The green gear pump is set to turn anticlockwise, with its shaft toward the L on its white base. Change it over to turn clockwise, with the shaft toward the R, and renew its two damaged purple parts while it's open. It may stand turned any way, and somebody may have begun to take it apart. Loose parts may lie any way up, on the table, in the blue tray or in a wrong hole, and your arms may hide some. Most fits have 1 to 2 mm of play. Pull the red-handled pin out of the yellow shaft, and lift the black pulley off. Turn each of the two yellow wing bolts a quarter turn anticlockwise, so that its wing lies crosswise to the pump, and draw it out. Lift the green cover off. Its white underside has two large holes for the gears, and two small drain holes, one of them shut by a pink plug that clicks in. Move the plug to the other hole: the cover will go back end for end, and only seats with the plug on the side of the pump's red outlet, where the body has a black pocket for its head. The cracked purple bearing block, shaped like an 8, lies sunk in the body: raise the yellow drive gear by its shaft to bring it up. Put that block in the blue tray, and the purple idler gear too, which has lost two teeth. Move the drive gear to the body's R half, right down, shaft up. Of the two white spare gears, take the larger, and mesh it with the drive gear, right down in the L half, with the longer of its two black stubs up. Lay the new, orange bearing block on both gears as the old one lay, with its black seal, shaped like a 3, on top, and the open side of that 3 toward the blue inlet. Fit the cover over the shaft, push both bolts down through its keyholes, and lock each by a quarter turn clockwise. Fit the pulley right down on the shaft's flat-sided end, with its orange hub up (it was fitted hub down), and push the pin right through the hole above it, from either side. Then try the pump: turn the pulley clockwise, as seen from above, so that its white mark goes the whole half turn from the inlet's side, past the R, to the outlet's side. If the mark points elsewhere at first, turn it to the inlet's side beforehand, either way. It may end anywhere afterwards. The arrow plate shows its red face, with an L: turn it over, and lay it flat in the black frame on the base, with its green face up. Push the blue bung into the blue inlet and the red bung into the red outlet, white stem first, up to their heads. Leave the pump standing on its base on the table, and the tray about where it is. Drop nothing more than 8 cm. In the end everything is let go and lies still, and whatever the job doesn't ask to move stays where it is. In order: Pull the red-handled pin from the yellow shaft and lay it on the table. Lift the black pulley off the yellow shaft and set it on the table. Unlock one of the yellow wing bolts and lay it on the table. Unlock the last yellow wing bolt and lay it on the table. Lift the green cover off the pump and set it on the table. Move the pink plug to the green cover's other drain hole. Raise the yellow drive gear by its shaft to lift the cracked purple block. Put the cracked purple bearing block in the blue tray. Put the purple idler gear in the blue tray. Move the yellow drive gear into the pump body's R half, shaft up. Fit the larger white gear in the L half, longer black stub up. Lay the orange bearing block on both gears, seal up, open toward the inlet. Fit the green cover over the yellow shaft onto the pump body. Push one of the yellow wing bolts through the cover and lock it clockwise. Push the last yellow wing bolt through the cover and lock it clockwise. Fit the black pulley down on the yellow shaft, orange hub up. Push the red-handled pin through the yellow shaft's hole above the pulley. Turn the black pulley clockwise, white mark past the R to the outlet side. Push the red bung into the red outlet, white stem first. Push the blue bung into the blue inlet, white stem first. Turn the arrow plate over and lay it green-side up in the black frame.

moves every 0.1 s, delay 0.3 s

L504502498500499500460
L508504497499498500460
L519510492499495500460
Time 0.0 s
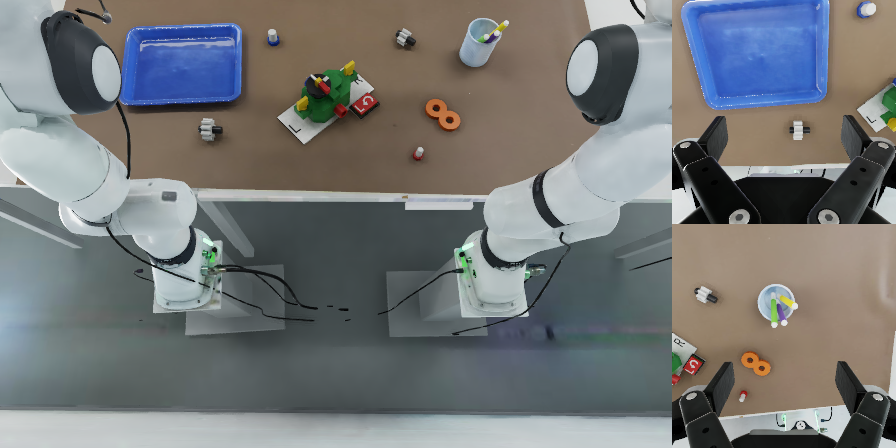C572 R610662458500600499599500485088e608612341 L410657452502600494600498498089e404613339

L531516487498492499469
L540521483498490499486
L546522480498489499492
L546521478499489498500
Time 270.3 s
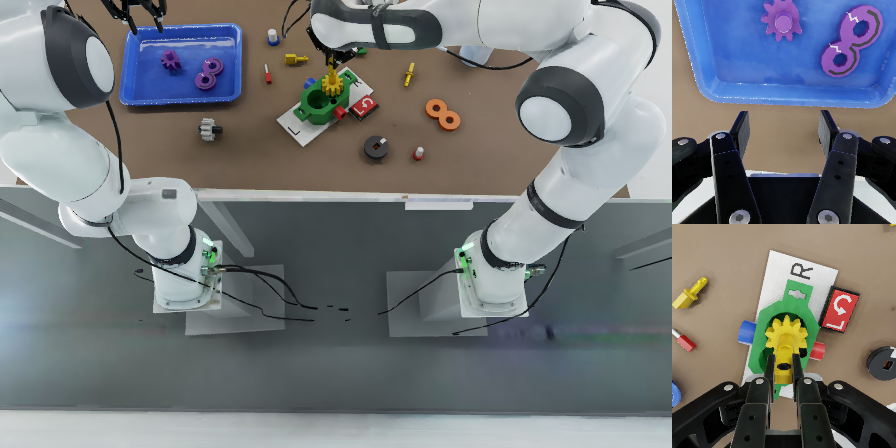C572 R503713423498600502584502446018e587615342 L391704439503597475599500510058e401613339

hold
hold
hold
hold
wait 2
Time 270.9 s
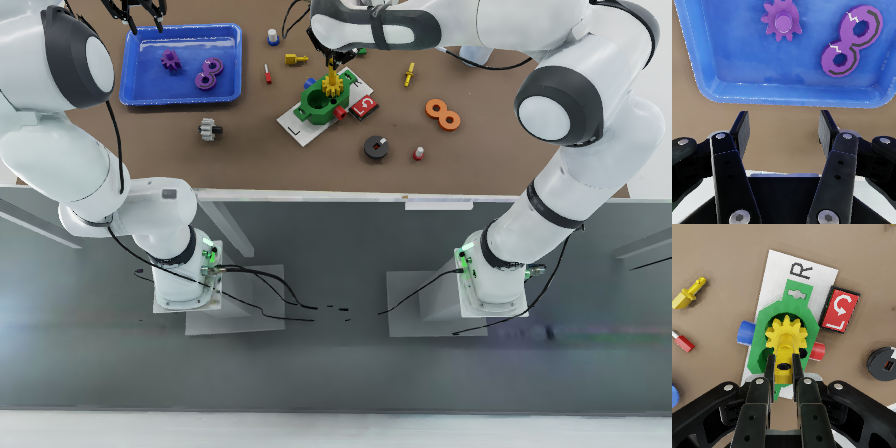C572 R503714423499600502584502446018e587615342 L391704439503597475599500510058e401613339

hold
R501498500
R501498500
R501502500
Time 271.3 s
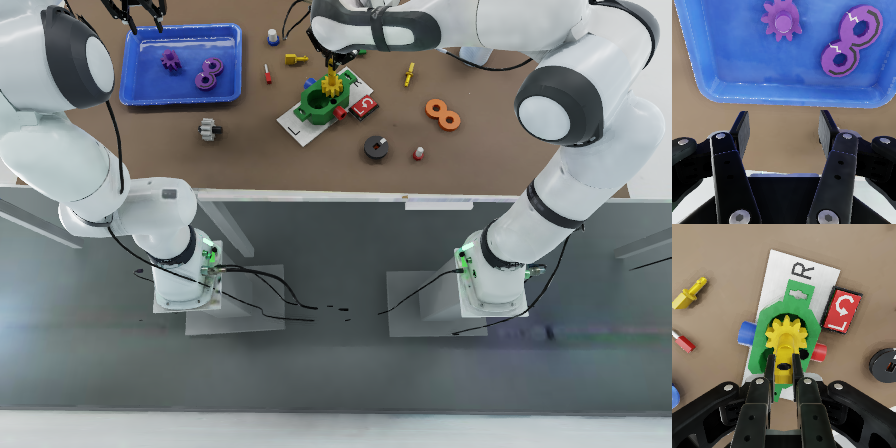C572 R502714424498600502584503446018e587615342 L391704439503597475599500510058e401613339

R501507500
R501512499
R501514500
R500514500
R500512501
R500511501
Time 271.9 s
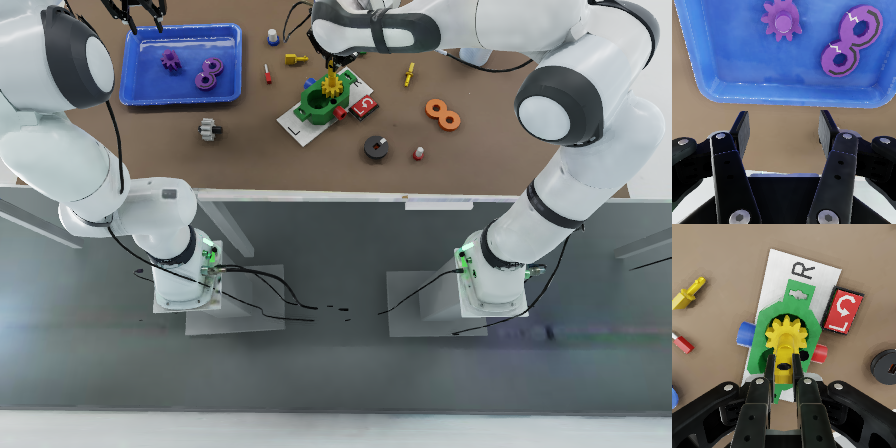C572 R503716423498600502584503446018e587615342 L391704439503597475599500510058e401613339

R499511501
R499511501
R499511501
R499511502
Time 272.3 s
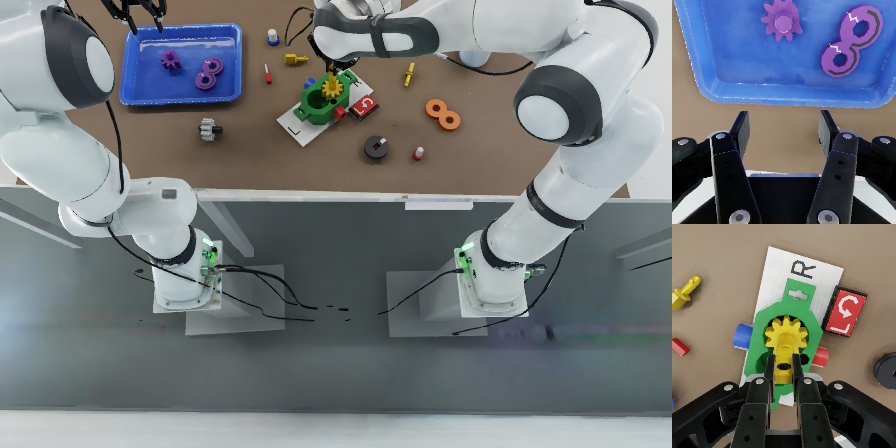C572 R503719423497600503584504446018e586616342 L391704439503597475599500510058e401613339

R499508502
R499506502
R500504502
R500503502
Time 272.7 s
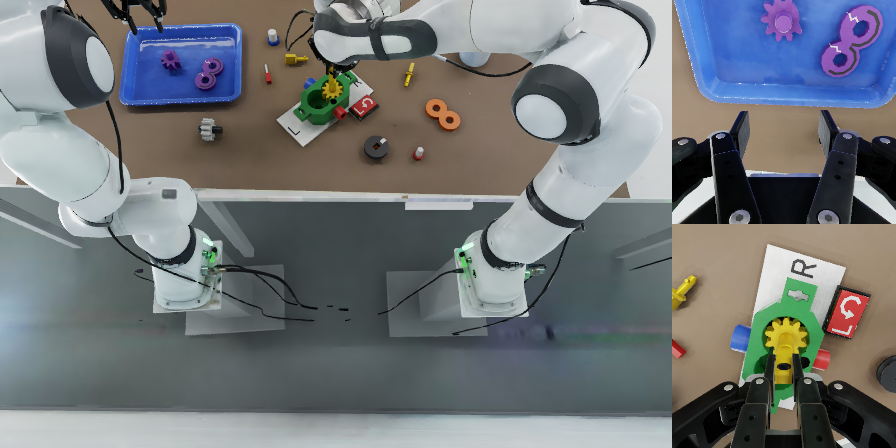C572 R503721423497600502584504446018e586616343 L391704439503597475599500510058e401613339

R500502502
R500502502
R500502502
R500501502
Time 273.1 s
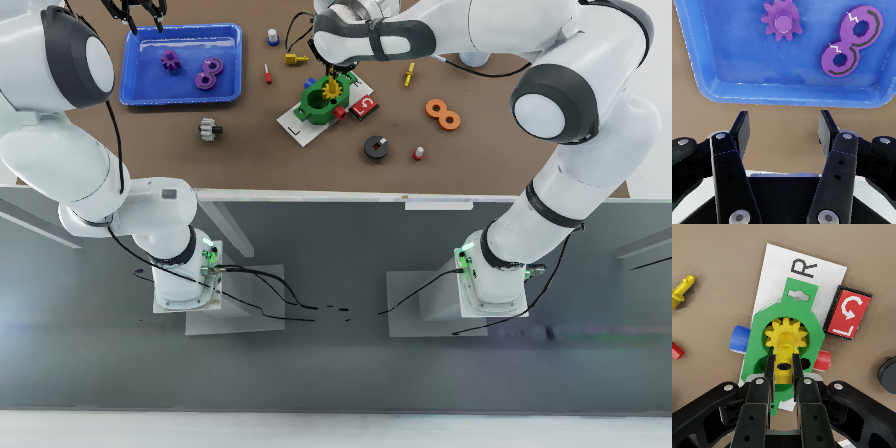C572 R503722423497600502584503446018e586616343 L391704439503597475599500510058e401613339

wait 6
R500499501
R500498501
R500497500
R500496500
R500496500500500500514
R500496500500500500513
R500496500500500500513
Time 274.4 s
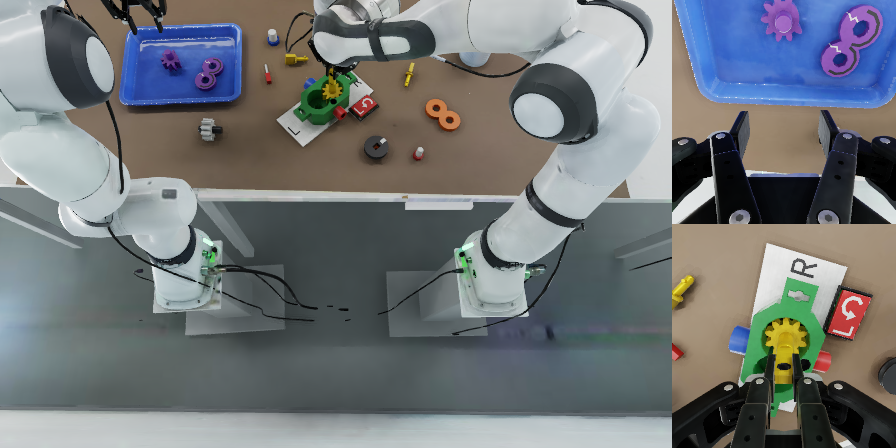C572 R503722423498600502584503446018e585616343 L391704439503597475599500510058e401613339

R500496500500500500507
R501497499
R501497499
R501498498
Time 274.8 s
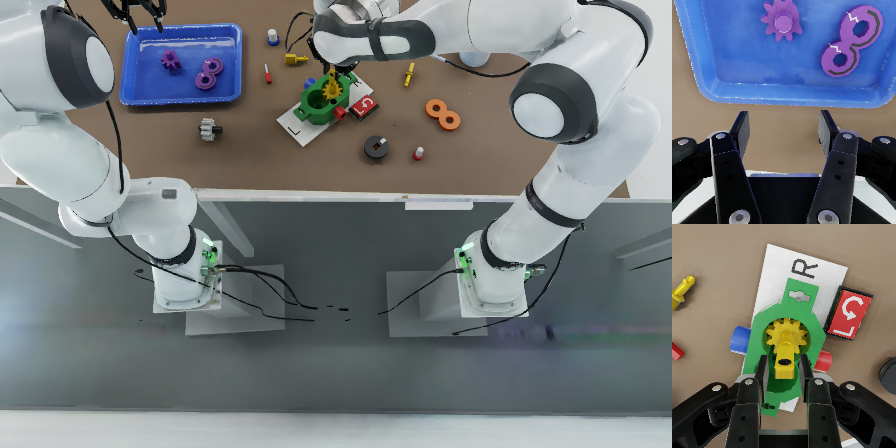C572 R502722423497600502584504446031e585616343 L391704439503597475599500510058e401613339

R501498498
R502499498
R502499497
R502499497
R502499497
R502499497
R502499497
R502499497
R502499497
R502499497
R501499498
R501498498
R501498499
R501498499
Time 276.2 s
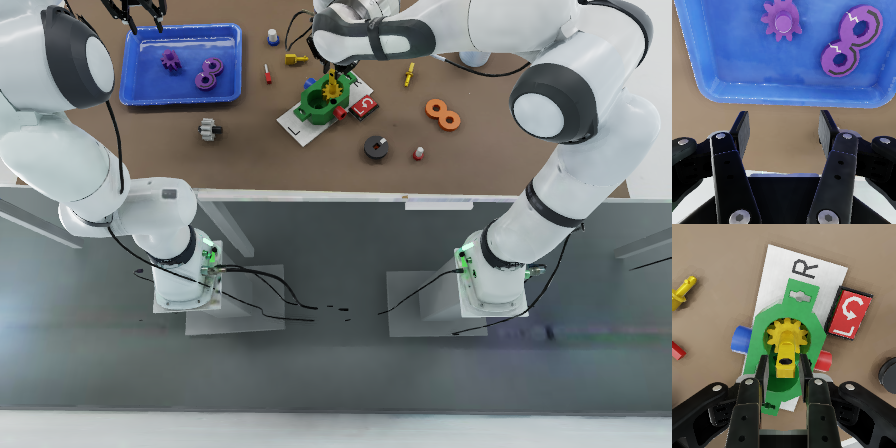C572 R503722423497600502584503446031e586616343 L391704439503597475599500510058e401613339

R501498500
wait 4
R501495499 L502501499499501501488
R501491499 L504502497499503501488
R501482499 L508505492497508502489
R500474500 L512508487496513504500
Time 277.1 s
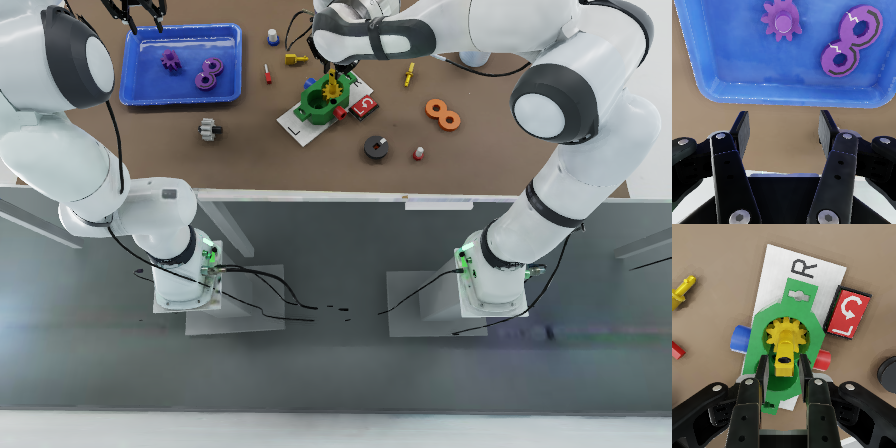C572 R503721423498600502584503446031e586616343 L391704439503597475599500510057e401613339

R509467502 L515512481494518505500
R517463504 L517513476493522507500
R517471504 L512510479495518506500
R527481505 L510507479495518506500
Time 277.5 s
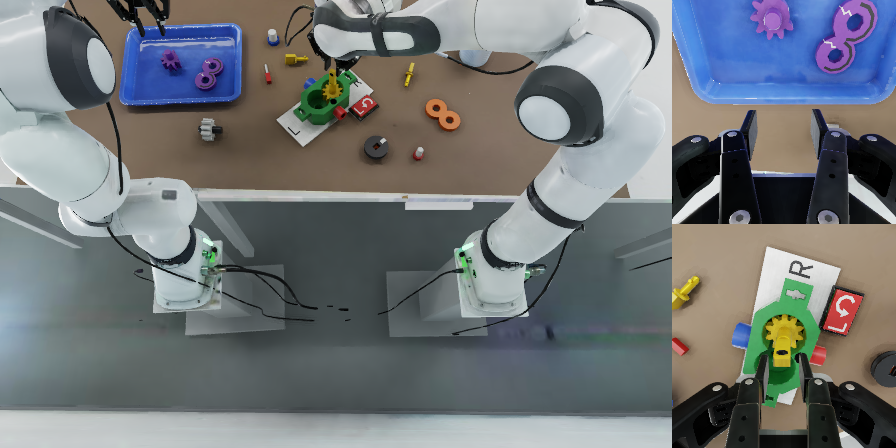C572 R504715423498600502584503446031e588615341 L395706438500596473600501502046e402613339

R535491507 L507505478496517506500
R543498508 L507505477495519507500
R535502505 L503502480497514506500
R536501503 L505501479497514506500
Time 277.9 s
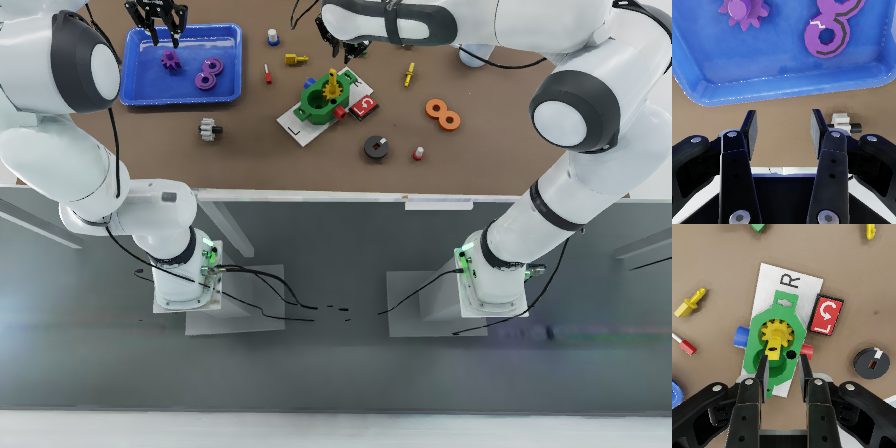C572 R510706425499600503583503445031e592613338 L401711434491595469599505484046e404613339

R538500502499498502500 L505501477497516506500
R543498503499497502500 L506501475496518506500
R533499502499498502500 L504499478497514505500
R535498502499498503500 L504499478497515506500
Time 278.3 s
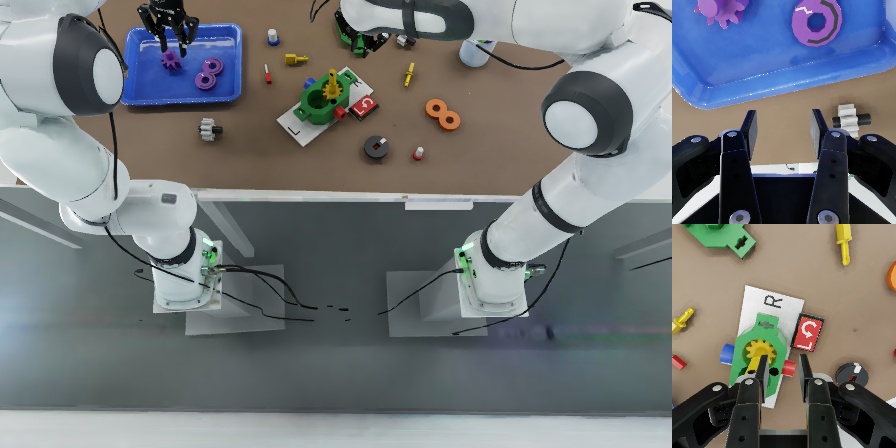C572 R520706428500600503583502445031e595612336 L405713431484593467596507473046e405613339

R537499502499498503500 L504500477497516506500
R541499503499498503500 L506501476497518507500
R545498503499498503500 L510503472496522508500
R545498503499498503500 L513504470495525508500
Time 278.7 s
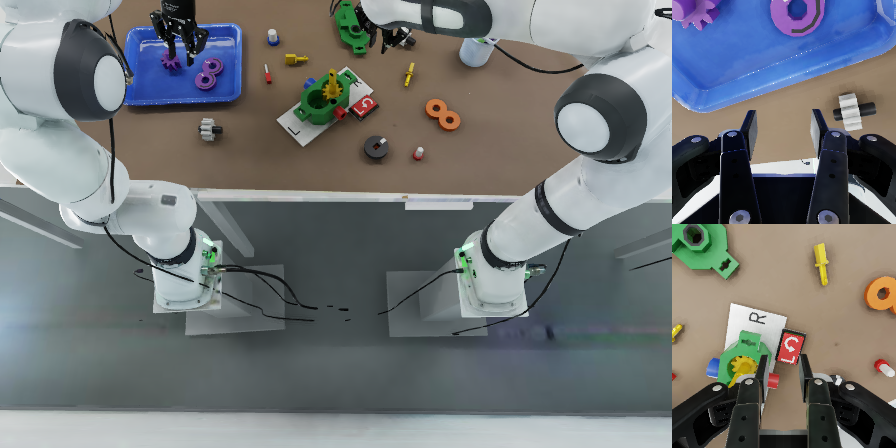C572 R533705430500600503583501445031e599611332 L409716427476591466590509458046e406613338

R535498501499497503500 L515506468495527508500
R526499499499497503500 L516506468495528509500
R513501497499498503500 L515506469495528509500
R505502496499498503500 L515507471495529509500
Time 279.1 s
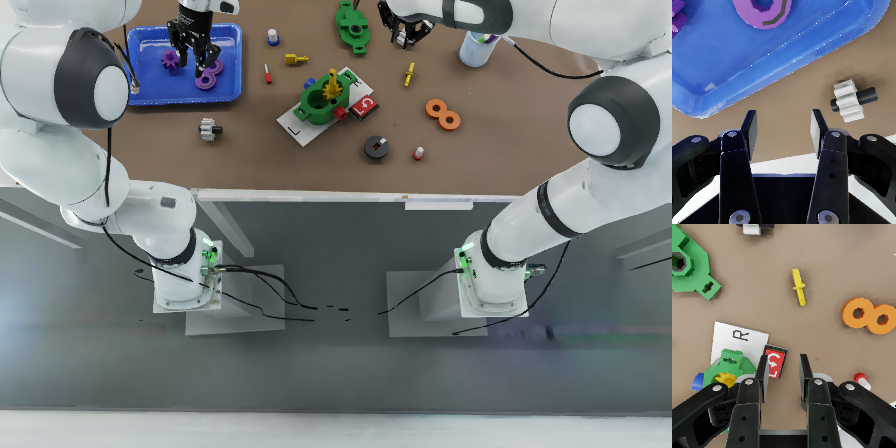C572 R546704433500600503583501445031e603610329 L415720420464587467579510439046e408613337

R501503496499498502500 L514507472495529508500
R500502496499497503500 L514507473496529508500
R500502497499498503500 L514507474496529508500
R500502497499498503500 L514506475496529508500
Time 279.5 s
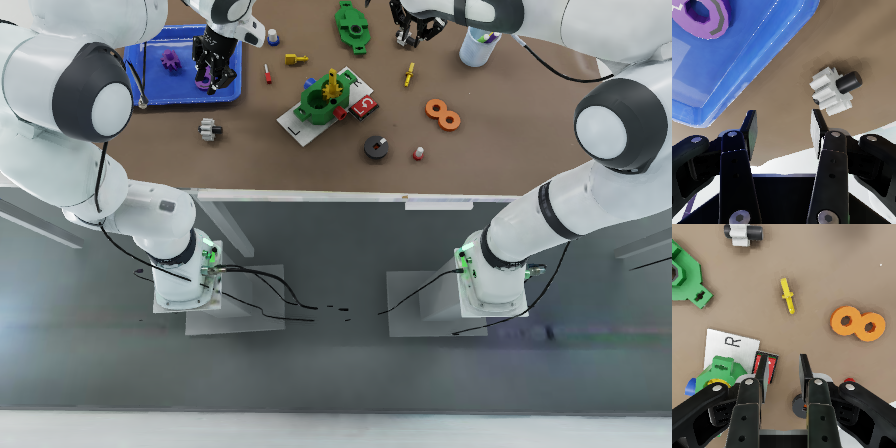C572 R550703433500600503583501445031e604610327 L423724412450582473559509420046e411612335

R500502497499498503500 L514506476496529508500
R500502497499498503500 L514506477496529508500
R500502497499498503500 L513506479496528507500
R500502497500498502500 L511505482497525507500
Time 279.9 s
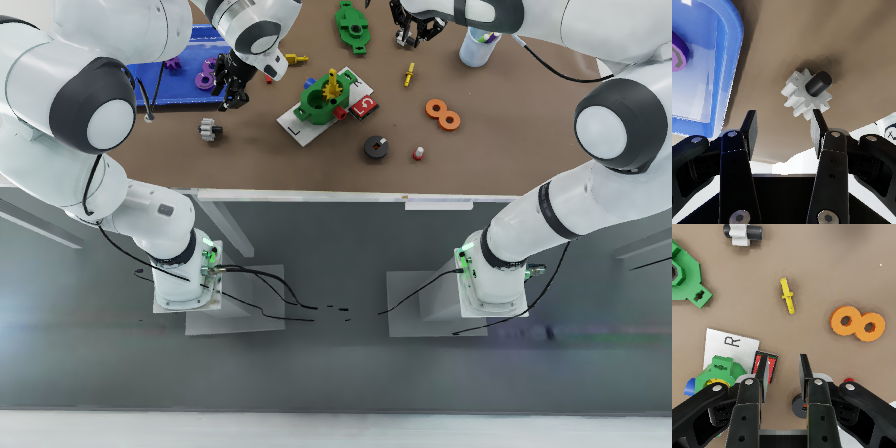C572 R550703433500600503583501445031e605610327 L431729404439577482535506406046e413612333

R499501498 L507504487498521506500
R498500499 L502505491498518505500
R497500499 L497506495499515504500
R496500500 L495506497499513504500
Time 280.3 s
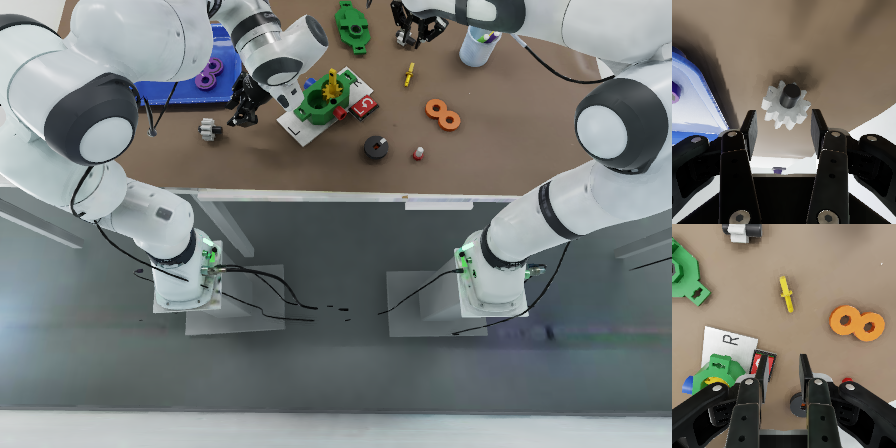C572 R550704432499600502584502446031e605610327 L436732397432573493514503401046e415613331

R496500500 L494506497499511503500
R496500501 L494503499500508503500
R496500501 L493502501501506502500
R496500501 L491502503501505502500
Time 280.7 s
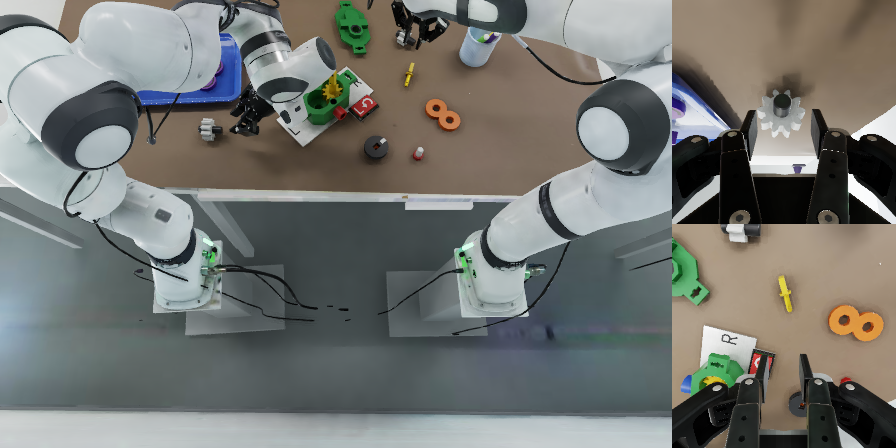C572 R551704432499600502584502446031e605610327 L438735394430571500500500400046e415613330

R496500501 L489503503501505502500
R496500501 L489503503501504502500
R496500501 L490501504501504502500
R497500501 L492499504501503502500
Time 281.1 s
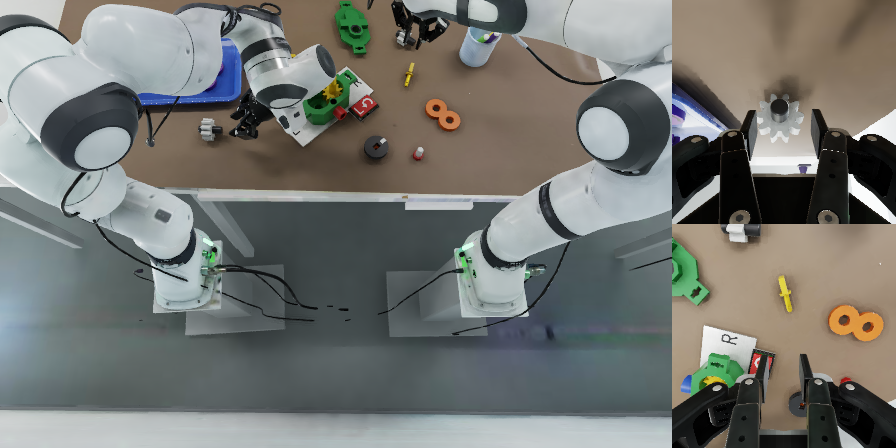C572 R551704432499600502584502446031e605610327 L437736394429571501498500400046e416613330

R498501501 L493498505501503501500
L493498505501503501500
L493498505501503501500
L493498505501503501500
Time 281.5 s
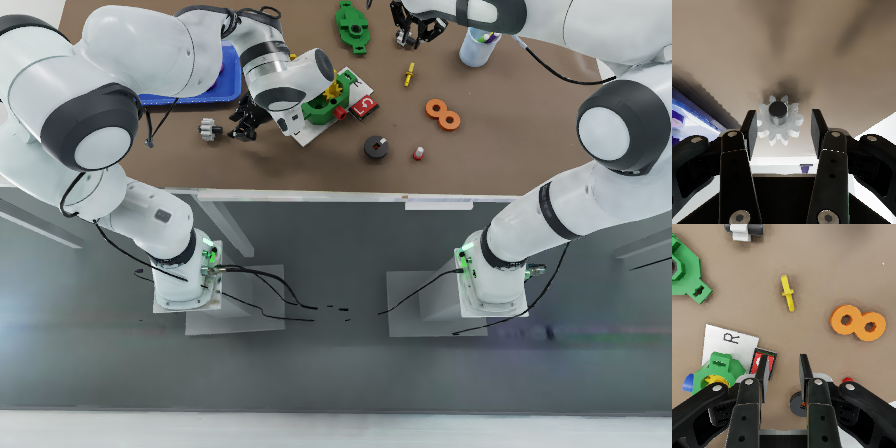C572 R550704432498600502585503447031e605610327 L436737393429570501497499400046e416613330

L493498505501503501500
L493497505501503502500
L492497505501503502500
L492497505501503502500
L493497504501502502500
L493497504501502502500
L493497504501502502500
L493497504501502502500
L493497504501502502500
L493498503
L494498502
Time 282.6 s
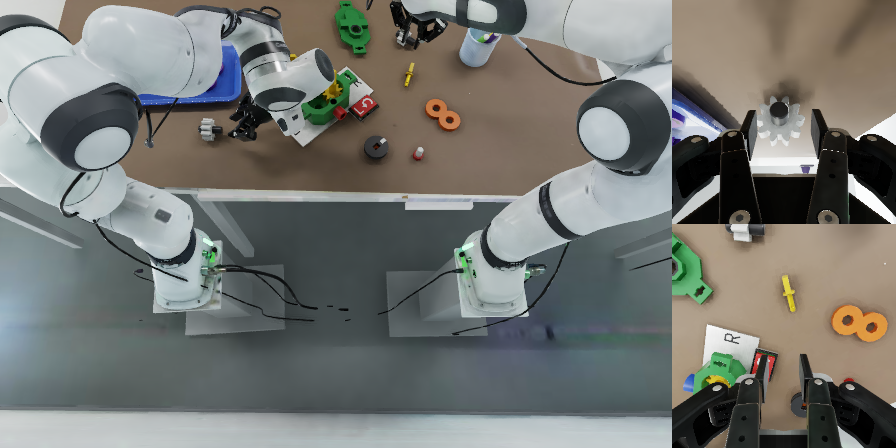C572 R550704432498600502584503447031e605610327 L436737394429570502497500400046e416613330

L496498501
L497498501
L497498501
L498498501
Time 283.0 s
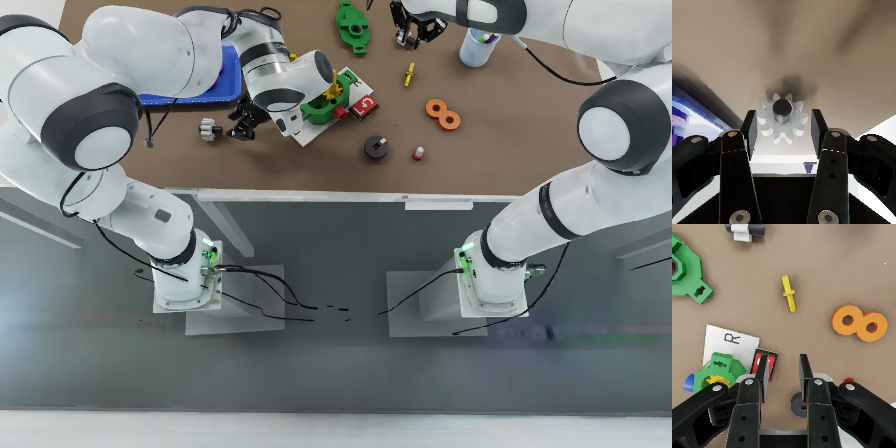C572 R550704432498600502584503447031e605610327 L435737394428569503496500400046e416613330

L498498500
L499498500
L499498500
L494500501
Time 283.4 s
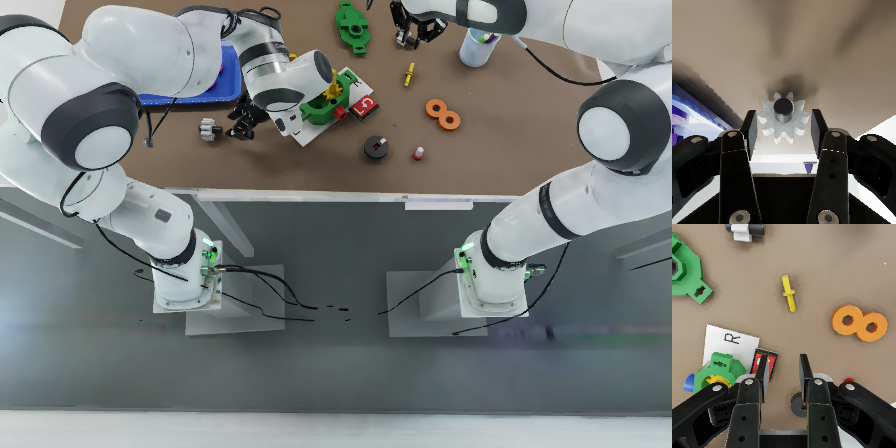C572 R550704432498600502584503447031e605610327 L435737395428569503496500400046e415613330

L489503501
L485508501
L484511501
L486511501
L489509501
L492508501
L495508501
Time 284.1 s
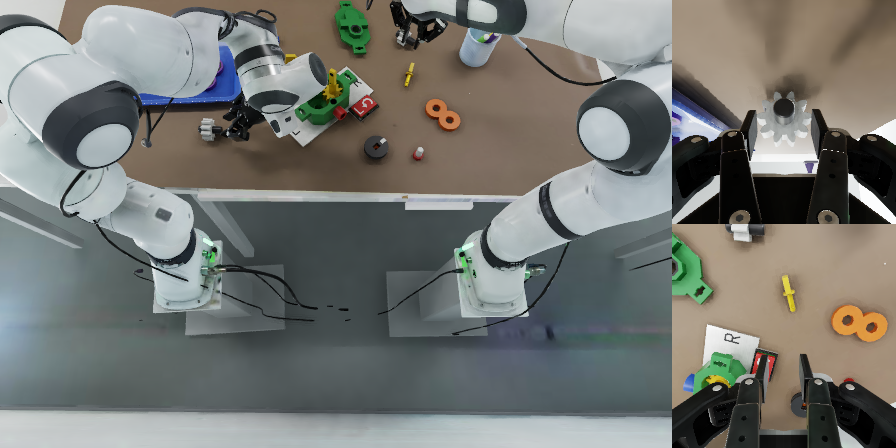C572 R550704432498600502584503447031e605610327 L431739395427568503495500400046e415613331

L496508501
L497508501
L496508501
L495509501
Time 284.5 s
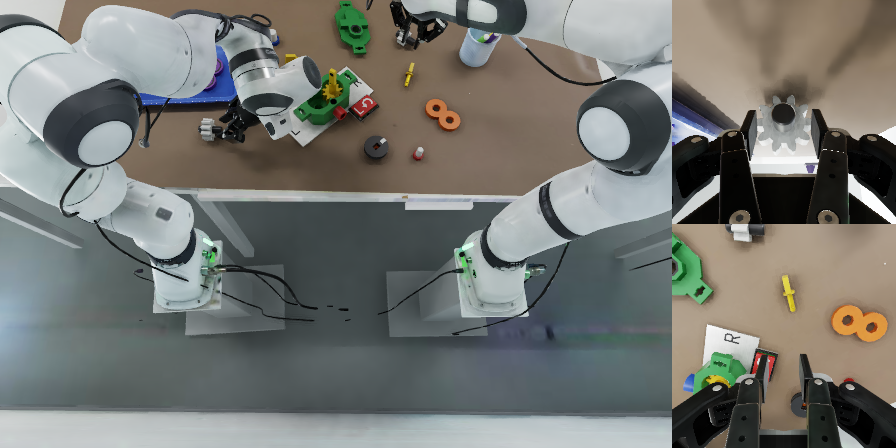C572 R550704432498600502584503447031e605610327 L428742395427568503495499400046e415613331

L497507501
L499506501
L500504501
L501504501
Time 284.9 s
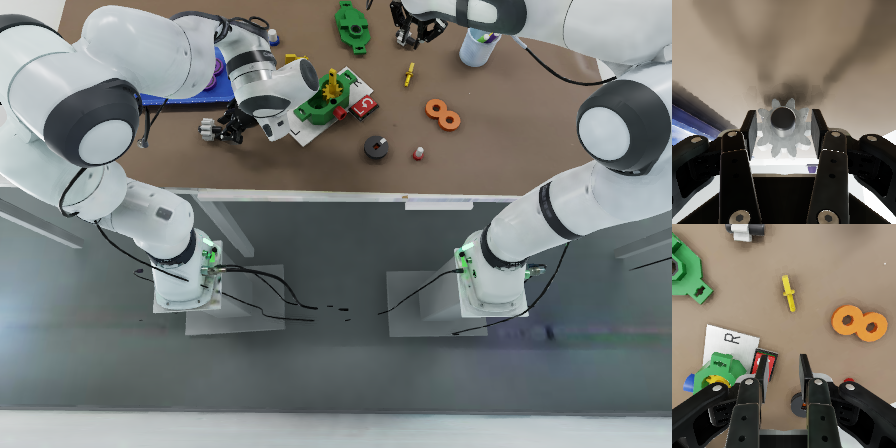C572 R550704432498600502584503447031e605610327 L426743395427569504494499400046e415613331

L501504501
L501504501
L501504501
L501504502
L501503501
L501502501
L501502500
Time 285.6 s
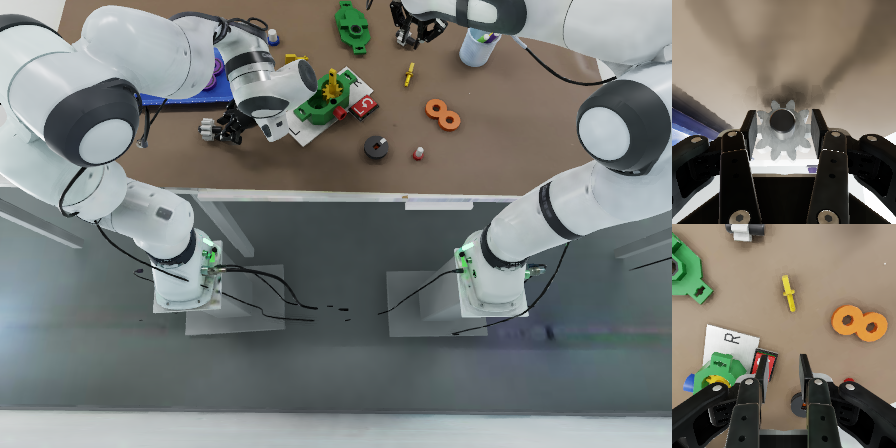C572 R550704432498600502584503447031e605610327 L426744395428569504494499400046e415613331

L501502500
L501502500
L501502500
L501502500
L501502500
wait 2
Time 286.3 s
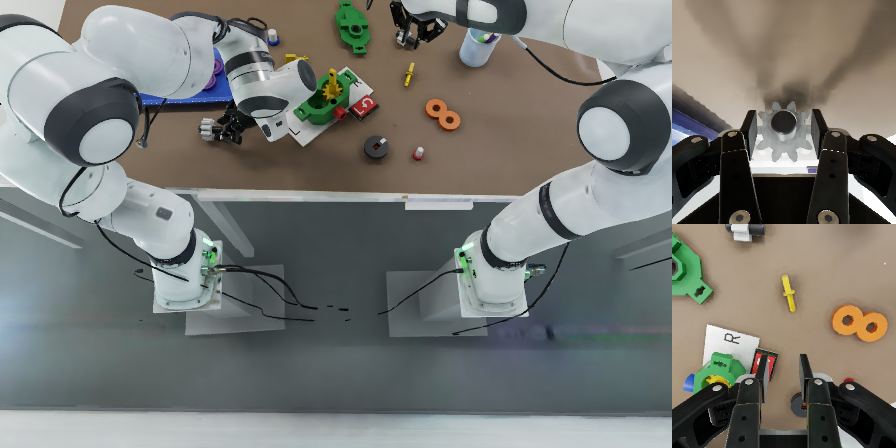C572 R550704432498600502584503447031e605610327 L426744395428569504495500400046e415613331

hold
hold
hold
hold
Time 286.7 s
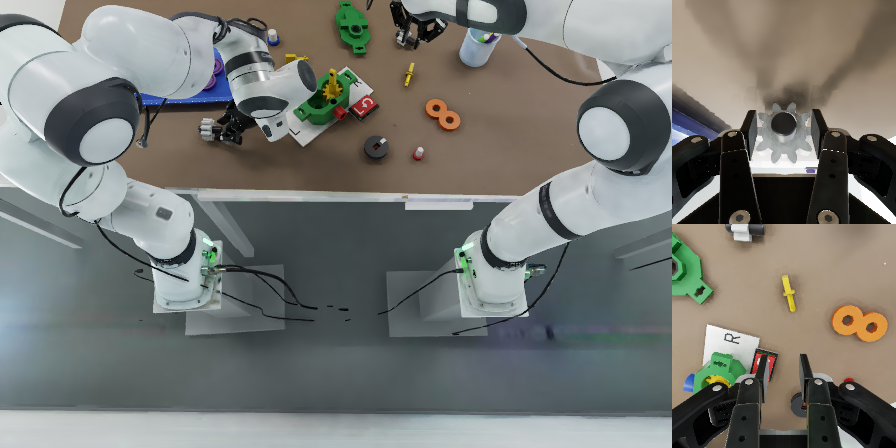C572 R550704432498600502584503447031e605610327 L426744395428569504495500400046e415613332

L501499501500500499460
L501499501500500499460
L501499501500500500460
L500499500500500500473
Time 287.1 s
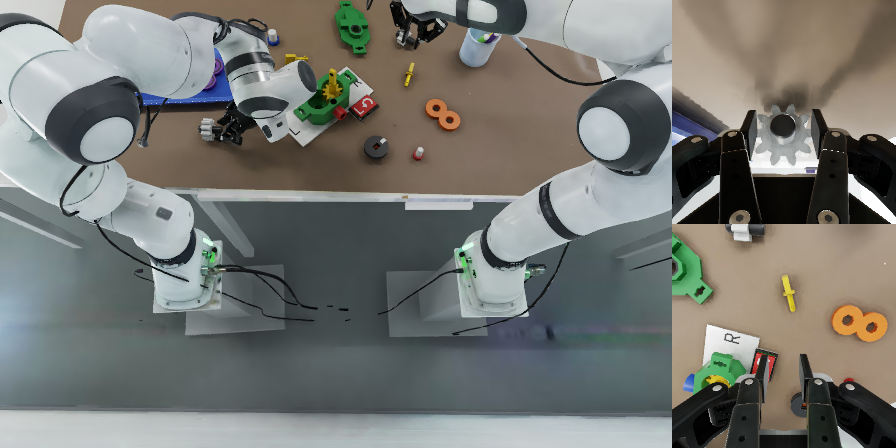C572 R550704432498600502584503447031e605610327 L426745395428569504495500400045e415613332

L500499500500500500480
L500499500500500500480
L500499500500500500480
hold
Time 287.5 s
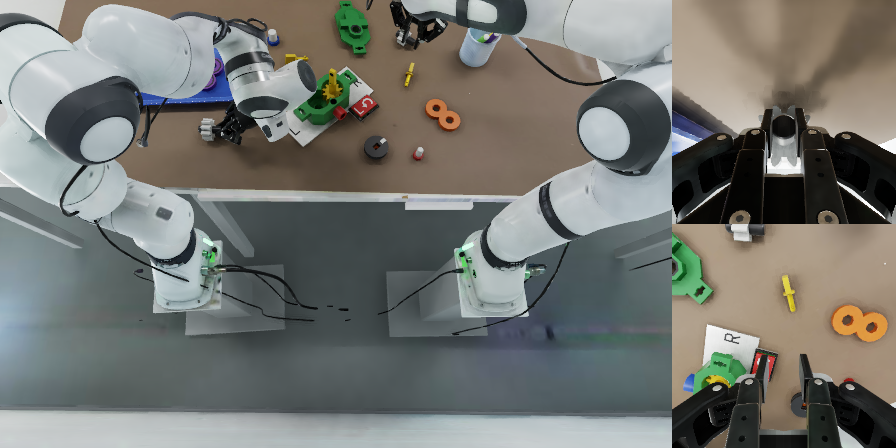C572 R550704432498600502584503447031e605610327 L426745395428569504495500400020e415613332

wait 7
L500494500
L500489500
L506481502500500496490
L513474504499501491490
L523471505498501484490
L530470506498502478490
L534471506498503475490
L536472505498503473490
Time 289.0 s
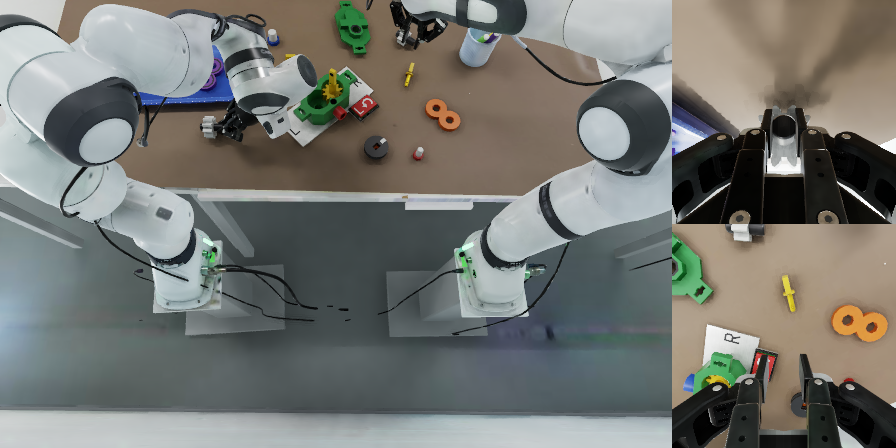C572 R550704432498600502584503447031e605610327 L428743397431572503496501400020e414612330

L538474504498504473490
L539476504498504472490
L540478504498504472490
L540478504498504472490
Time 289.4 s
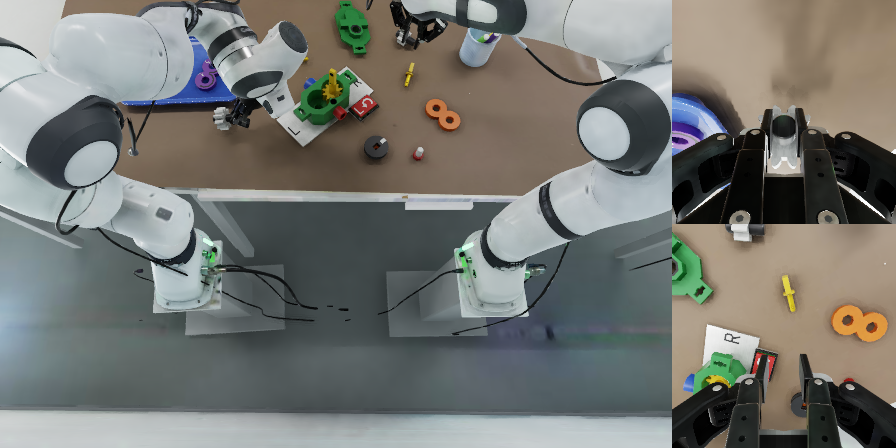C572 R550704432498600502584503447031e605610327 L440736401453588502495499400020e409611321

L540478504498504472490
L541478504498504472490
L542478505498504472490
L543477505498504472490
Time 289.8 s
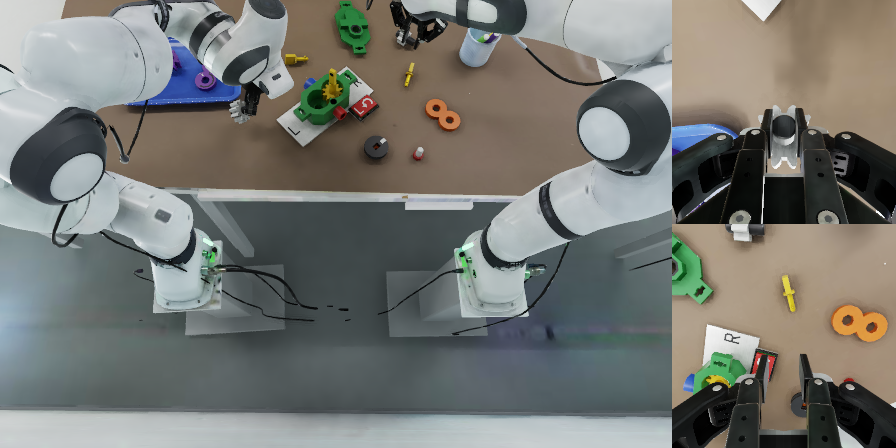C572 R550704432498600502584503447031e605610327 L451731404479598500493498400020e405611317

L543477505498504472490
L543476506499504472490
L543476506499504472490
L544476506499504472490
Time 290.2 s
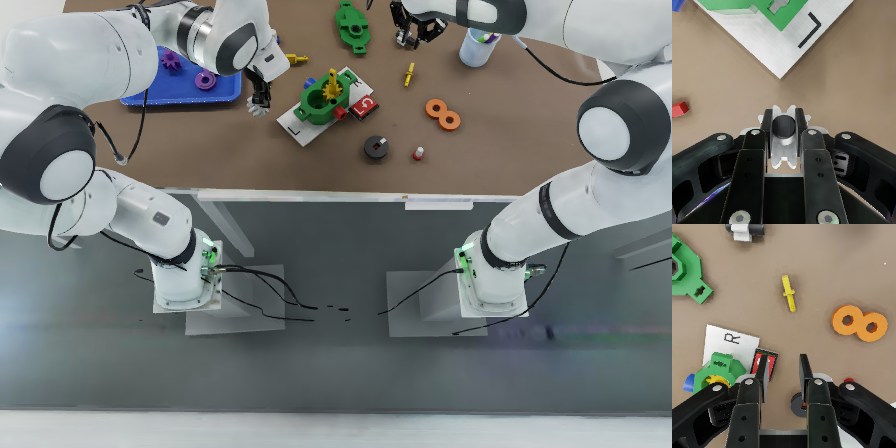C572 R550704432498600502584503447031e605610327 L461728406502600497492497400020e403611316

L545476507499504472490
L545477509499504472490
L546479511499504472490
L545481513499504472490
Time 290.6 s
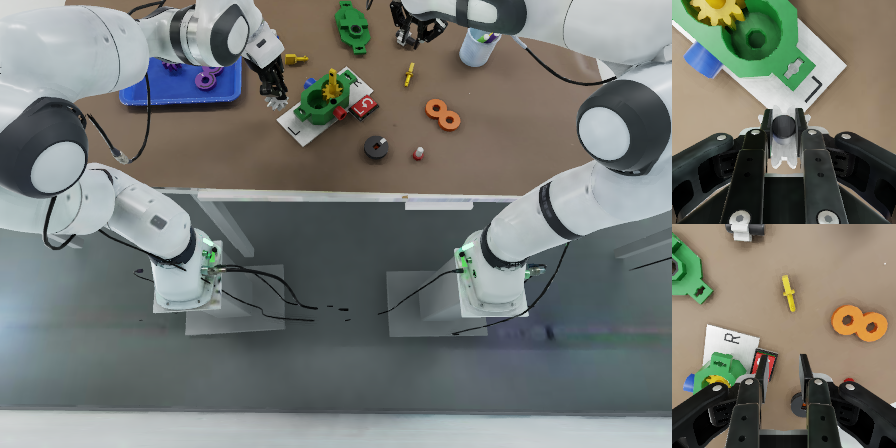C572 R550704432498600502584503447031e605610327 L474721409532595494489497401020e400611318

L535487512500503480490
L533490512501503482490
L533491511501502483490
L531491509501502484490
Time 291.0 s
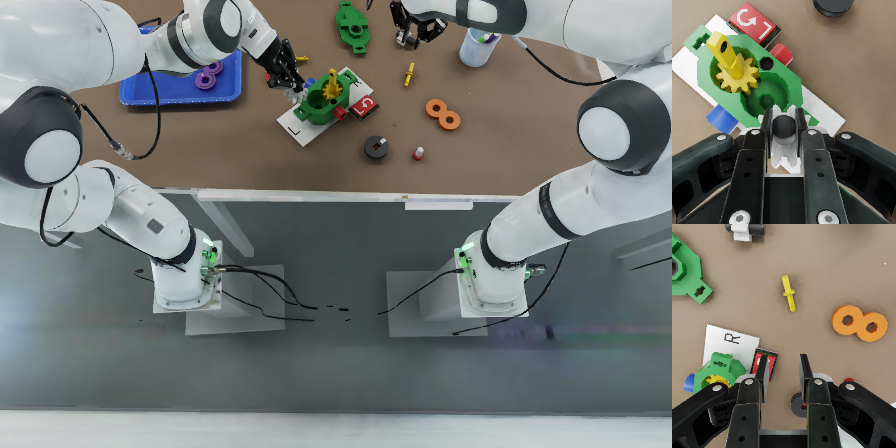C572 R550704432498600502584503447031e605610327 L484716411555583491487498401020e399611321

L524498508501502488490
L518503506501502491490
L514505505501502493490
L513505504501502494490
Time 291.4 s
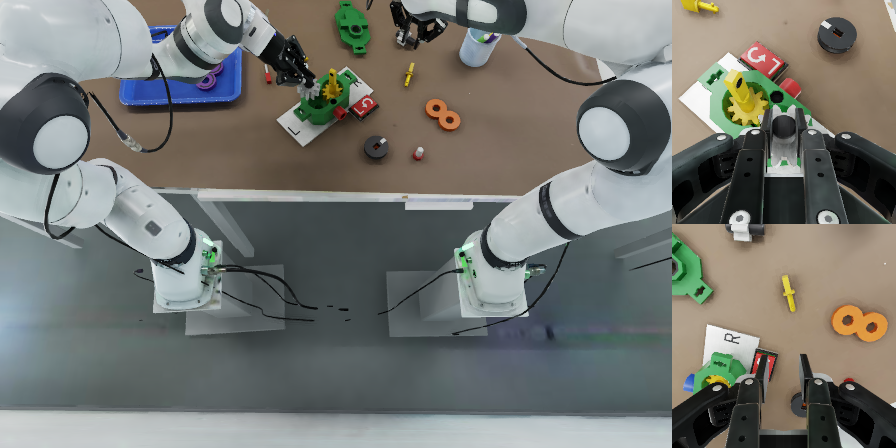C572 R550704432498600502584503447031e605610327 L491715412565575490486499401020e400611325

L512503504501502495490
L512503504502502495490
L512503504502502496490
L511503504502501496490
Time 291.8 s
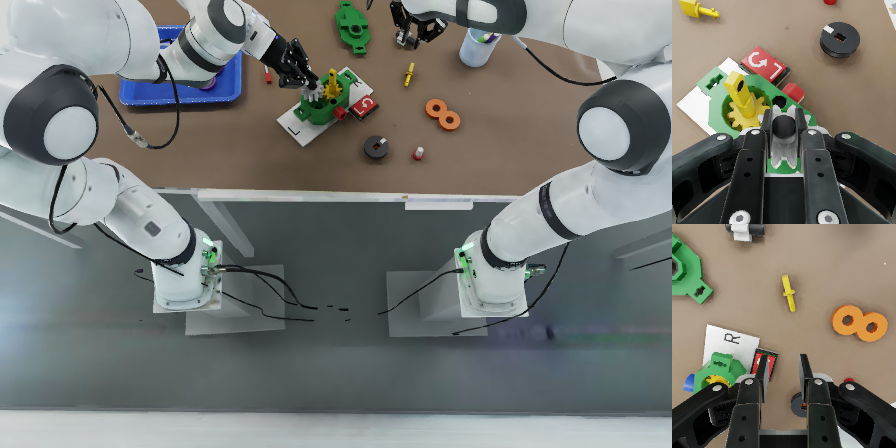C572 R550704432498600502584503447031e605610327 L491718413567573489486498401020e402611328

L511501504502501496490
L511499504502501496490
L510497504502501496490
L510496505503501496490
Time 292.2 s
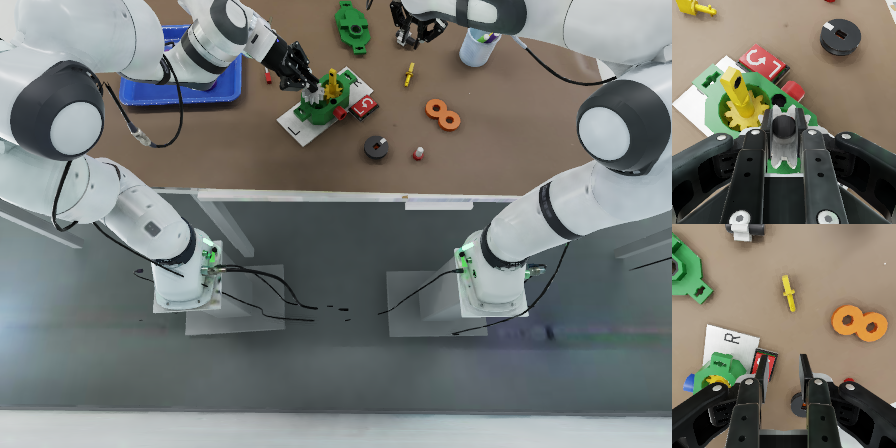C572 R550704432498600502584503447031e605610327 L492720413567573488485498401020e403611329

L510495505503501496490
L510495504503501496490
L510495504502501496490
L510495504502501496490
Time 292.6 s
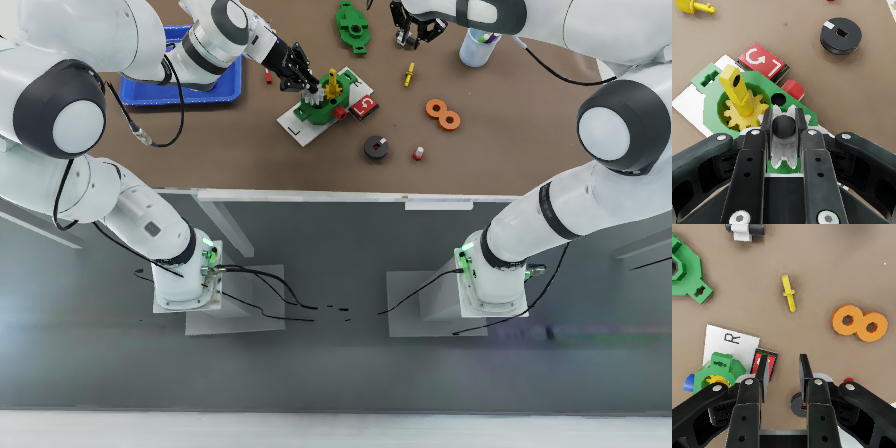C572 R550704432498600502584503447031e605610327 L492721413568573488485498401020e404611330

L510495504502501496490
L511495504502501496490
L511495504502501496490
L509497503502501497490
L507497503
L506498503
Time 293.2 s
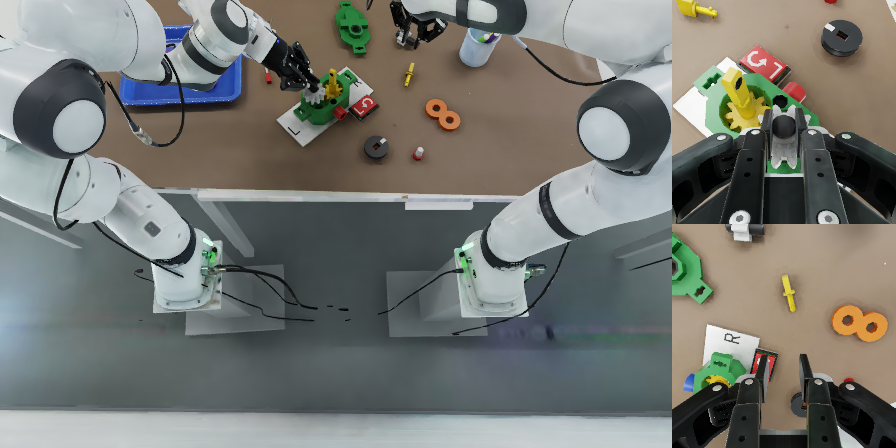C572 R550704432498600502584503447031e605610327 L493720413569572489485499401020e404611330

L506497503
L506497502
L506497502
L506497502
L506497502
L506497502
L505498502
L503499502
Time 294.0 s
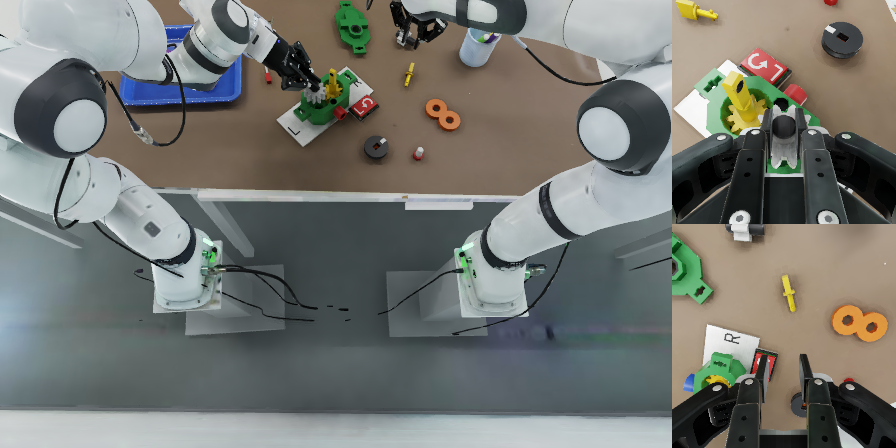C572 R550704432498600502584503447031e605610327 L493720413569572489485499401020e404611330

L502500502
hold
hold
hold
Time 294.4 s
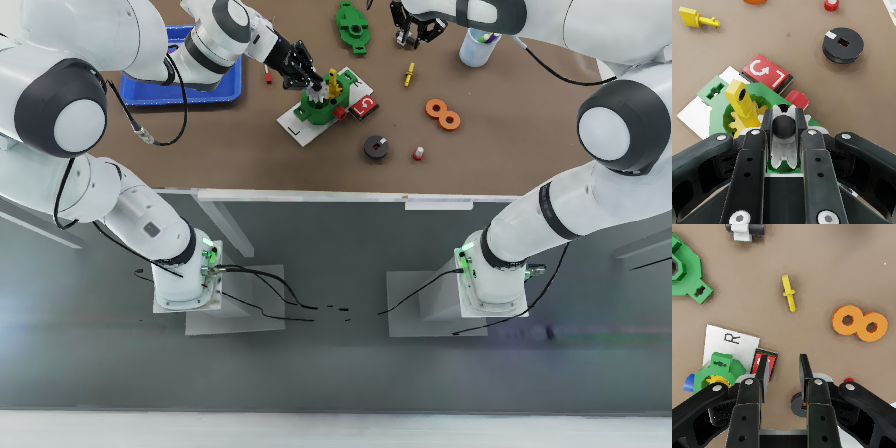C572 R550704432498600502584503447031e605610327 L494719414570571489484500401020e404612330

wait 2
L500504500
L500507500
L500507499
L499509499
L499510499
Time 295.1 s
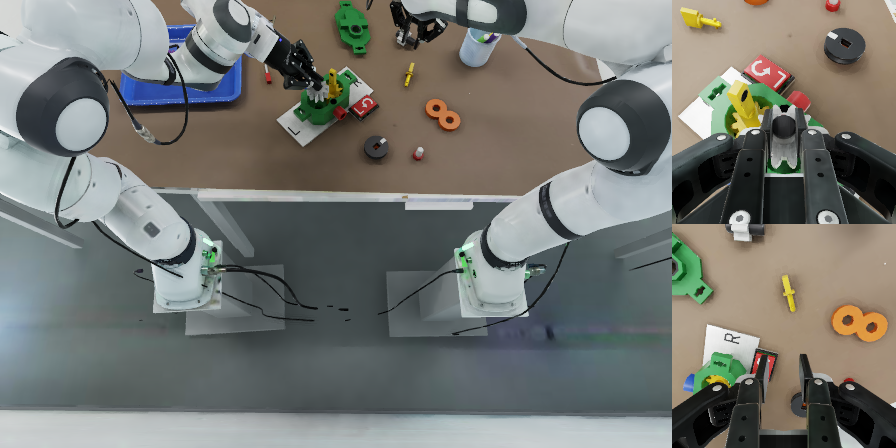C572 R550704432498600502584503447031e605610327 L495720414570570489484501401020e405612331

L499510499
L499509498
L499508498
L499508498
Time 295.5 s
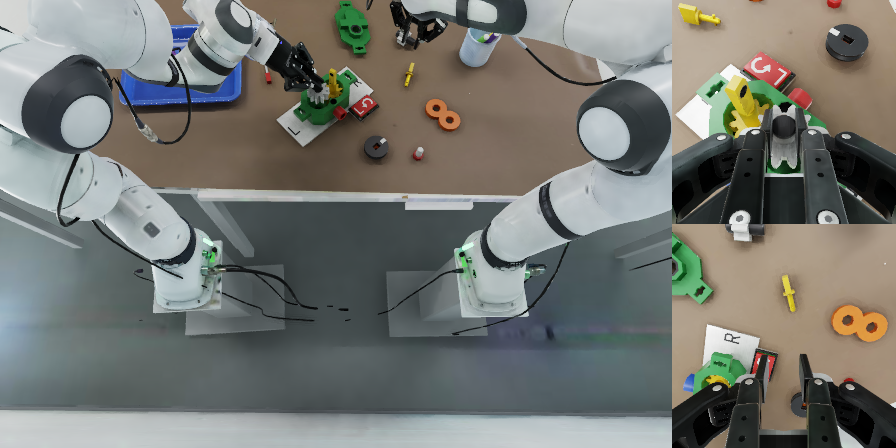C572 R550704432498600502584503447031e605610327 L495722414570570489484501401020e406612332

L499505498
L499504498
L499502498
L499501498
